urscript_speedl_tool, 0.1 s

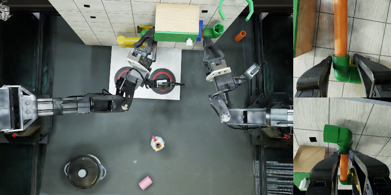R 165 674 222, -21 5 98, 16 99 -1, 14. L 12 699 250, 45 -4 89, 20 98 -6, 39. Camera 949, -1 100 9, 100 1 0

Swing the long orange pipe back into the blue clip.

speedl(in_tool([0.013, 0.004, -0.079, 0.00, 0.00, 0.00]), a=5) # right
rq_move(204) # right
speedl(in_tool([-0.001, 0.004, -0.027, 0.00, 0.00, 0.00]), a=5) # left
rq_move(109) # left
